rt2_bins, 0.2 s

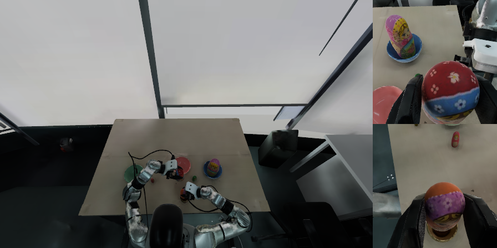R 226 -48 146, 22 80 -56, 96 -28 -3, 35. L 286 -36 276, 0 -87 -50, -100 -1 2, 44. Camera -46 -45 1077, 65 -2 -76, -1 -100 2

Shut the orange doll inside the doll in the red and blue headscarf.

0 127 123 115 128 128 128 181 128 128 128 128 128 128 150
